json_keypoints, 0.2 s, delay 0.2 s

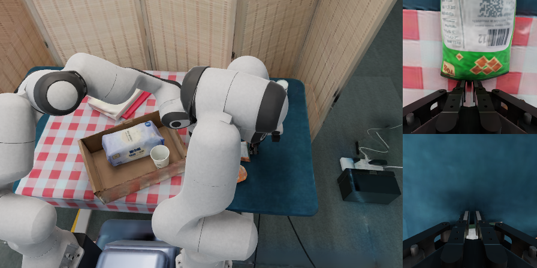R 444 -417 21, 0 2 -100, -100 -4 0, 10. L 441 -197 21, 1 2 -100, -100 -7 -1, 10. Camera -236 -262 1065, 58 4 -81, 7 -100 0
{"right": {"points": [444.4, -420.0, 140.5, 459.2, -416.9, 20.6, 429.5, -418.1, 20.6]}, "left": {"points": [440.4, -199.2, 140.8, 426.0, -198.1, 20.7, 456.0, -196.0, 20.9]}}

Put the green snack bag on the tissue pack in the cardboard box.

{"right": {"points": [445.3, -410.1, 202.1, 459.7, -406.8, 82.1, 430.2, -407.9, 82.2]}, "left": {"points": [436.8, -199.4, 202.8, 421.5, -202.4, 82.9, 451.9, -201.2, 82.8]}}
